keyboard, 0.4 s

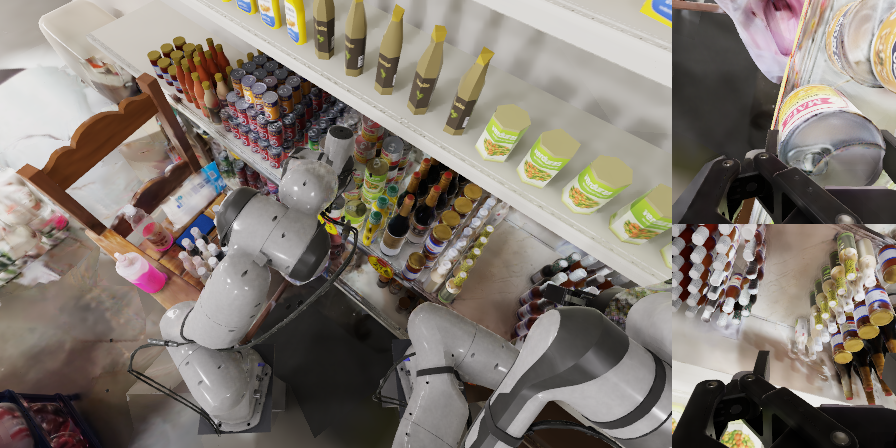R 438 611 181, 20 88 43, -94 5 34, 89. L 2 1084 673, -6 100 -6, 44 8 90, 77. Camera 1275, 1 88 48, 100 -1 0

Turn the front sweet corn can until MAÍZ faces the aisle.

L> x40
